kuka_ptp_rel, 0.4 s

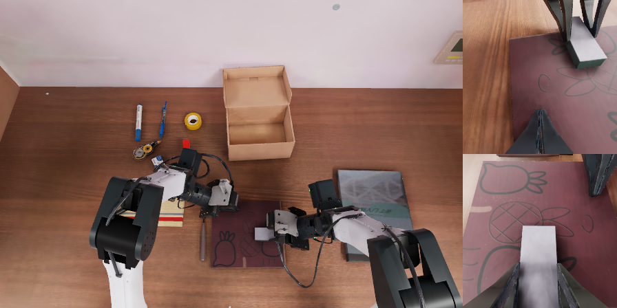R joints 11 101 40 -17 -45 -74, 252 -74 26, 1 72 -69, 100 1 2, 33. L joints -14 123 67 -28 55 84, 322 31 20, -14 -82 -56, -99 16 0, 0. Camera 28 17 921, 46 3 -89, 2 -100 -2

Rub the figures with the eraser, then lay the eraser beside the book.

R: PTP_REL {A1 0.39, A2 -7.36, A3 -7.39, A4 2.29, A5 0.20, A6 1.27}
R: GRIP(0.0)
L: PTP_REL {A1 -0.02, A2 0.06, A3 0.01, A4 0.01, A5 0.13, A6 -0.12}
